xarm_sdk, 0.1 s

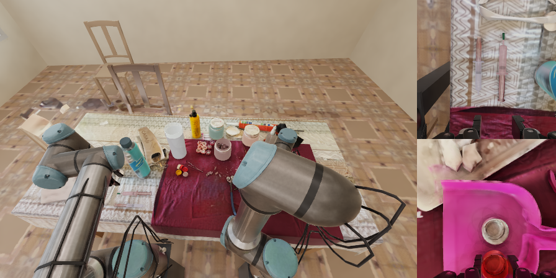R 426 -354 33, -1 0 -100, -92 38 1, 32. L 284 385 231, 0 -21 -98, 100 0 0, 38. Camera -78 -31 929, 64 3 -77, 1 -100 -3
right.set_servo_cartesian([426.5, -353.5, 32.7, 179.5, -0.3, -112.5])
right.set_gripper_position(308)
left.set_servo_cartesian([284.4, 384.8, 231.4, -180.0, 12.1, 90.1])
left.set_gripper_position(370)

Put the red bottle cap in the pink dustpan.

right.set_servo_cartesian([425.7, -354.5, 25.3, 179.7, -0.4, -112.5])
right.set_gripper_position(44)
left.set_servo_cartesian([284.5, 384.9, 231.5, -179.9, 12.1, 90.0])
left.set_gripper_position(368)
